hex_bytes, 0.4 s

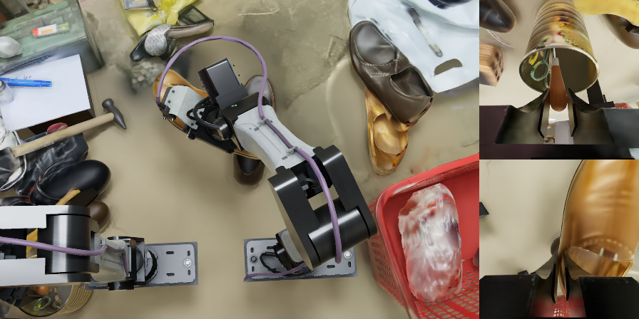R -48 1037 315, -45 89 14, 32 1 95, 8. L -375 1053 34, 6 100 -2, 46 -1 89, 26. Camera 1245, 0 97 26, 100 0 0

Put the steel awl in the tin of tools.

800800800800800800FFF7AB8649907AA745814FFF
